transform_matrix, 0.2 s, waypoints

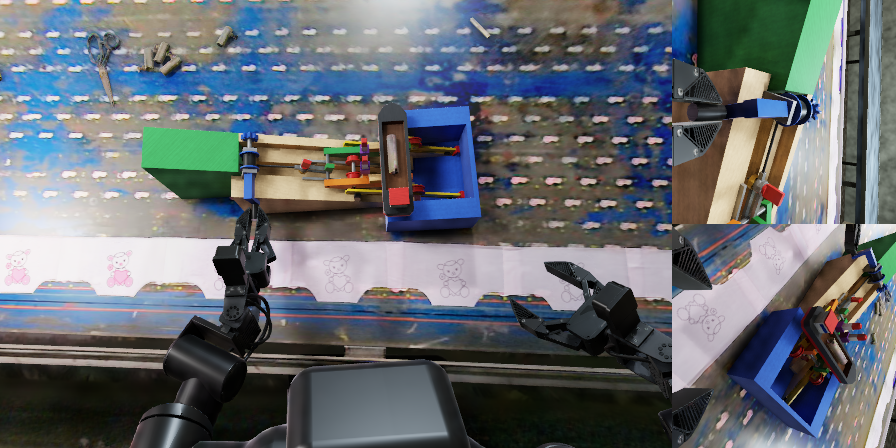R 267 -282 202, 54 54 -64, 71 -71 0, 85. L 415 231 120, 91 4 -42, 4 -100 1, 17. Camera 153 -7 1102, 24 7 -97, 1 -100 -7
right matrix: 0.457 0.706 0.541 0.267 0.453 -0.708 0.542 -0.282 0.765 -0.003 -0.644 0.202; gripper: 0.085
left matrix: 0.419 0.043 0.907 0.415 0.025 -0.999 0.035 0.231 0.908 0.008 -0.419 0.120; gripper: 0.017

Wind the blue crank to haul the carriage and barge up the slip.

right matrix: 0.453 0.710 0.540 0.267 0.453 -0.704 0.547 -0.282 0.768 -0.003 -0.640 0.202; gripper: 0.086
left matrix: 0.422 0.055 0.905 0.413 0.022 -0.998 0.050 0.254 0.906 -0.001 -0.423 0.124; gripper: 0.009
